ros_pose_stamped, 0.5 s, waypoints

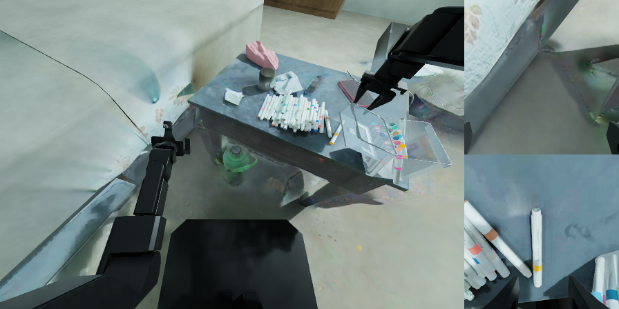R 579 -380 83, -17 11 -98, -61 -79 2, 36. L 598 273 -120, 82 10 -56, 3 -99 -14, 99. Base. Camera 218 24 412, 50 0 -87, 0 -100 0
right_pose: {position: {x: 0.5795, y: -0.3797, z: 0.0832}, orientation: {x: -0.941, y: 0.323, z: 0.096, w: 0.024}}
right_gripper: {position: 0.0364}
left_pose: {position: {x: 0.5977, y: 0.2734, z: -0.1196}, orientation: {x: -0.883, y: 0.021, z: -0.463, w: 0.067}}
left_gripper: {position: 0.0991}
base: {forward: 0.0000, left: 0.0000, turn_left: 0.000}

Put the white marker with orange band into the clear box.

right_pose: {position: {x: 0.5821, y: -0.3724, z: 0.0851}, orientation: {x: -0.942, y: 0.319, z: 0.097, w: 0.029}}
right_gripper: {position: 0.0376}
left_pose: {position: {x: 0.5978, y: 0.2731, z: -0.1194}, orientation: {x: -0.883, y: 0.021, z: -0.464, w: 0.067}}
